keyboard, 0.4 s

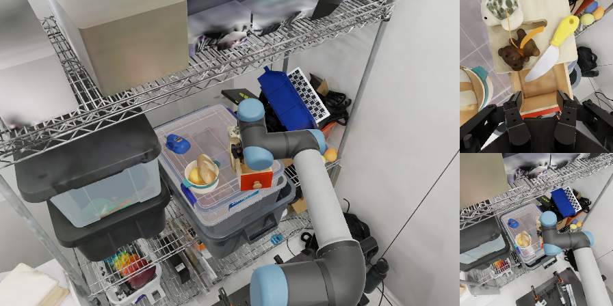R 83 930 802, 8 98 20, 100 -7 -3, 56. Camera 1318, 0 74 67, 100 -1 0

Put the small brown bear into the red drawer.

> a35 r14 w24 i15 e24 l8
